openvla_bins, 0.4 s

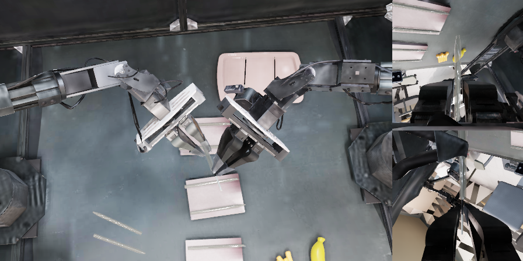R 40 68 687, -66 71 23, 73 56 39, 2. L 15 37 756, 67 62 42, 73 -66 -19, 7. Camera 937, -1 -32 -95

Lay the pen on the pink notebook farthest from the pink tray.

128 128 129 129 127 127 38 128 128 128 128 128 128 0
